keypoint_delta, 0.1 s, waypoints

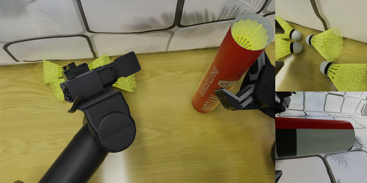R 166 581 250, -82 -43 38, 42 0 91, 107. L -162 780 275, -35 88 32, 38 44 -81, 51. Camera 844, 0 95 31, 100 0 0

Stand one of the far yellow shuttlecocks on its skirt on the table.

R510500495502500504498500496 L496508502498498504502502496
